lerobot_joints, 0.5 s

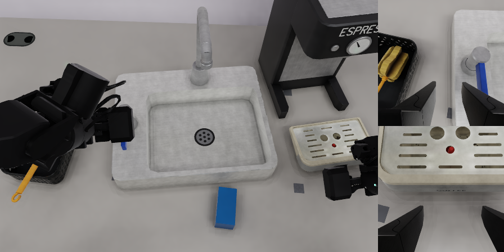R joints -13 91 24 3 -11 -20, 285 -350 49, 49 10 -86, 19 -98 -1, 64. L joints -33 78 49 -26 -22 -33, 318 203 174, 60 7 -80, 12 -99 0, 30. Camera -4 -6 710, 52 2 -85, 4 -100 0
{"right_j1.pos": -13.0, "right_j2.pos": 90.6, "right_j3.pos": 24.0, "right_j4.pos": 3.0, "right_j5.pos": -11.3, "right_j6.pos": -20.1, "right_grip.pos": 81, "left_j1.pos": -33.3, "left_j2.pos": 78.0, "left_j3.pos": 48.6, "left_j4.pos": -26.2, "left_j5.pos": -22.3, "left_j6.pos": -32.8, "left_grip.pos": 38}

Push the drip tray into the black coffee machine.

{"right_j1.pos": -10.4, "right_j2.pos": 99.2, "right_j3.pos": 25.6, "right_j4.pos": 14.4, "right_j5.pos": -11.2, "right_j6.pos": -17.1, "right_grip.pos": 81, "left_j1.pos": -33.3, "left_j2.pos": 78.0, "left_j3.pos": 48.6, "left_j4.pos": -26.2, "left_j5.pos": -22.3, "left_j6.pos": -32.8, "left_grip.pos": 38}
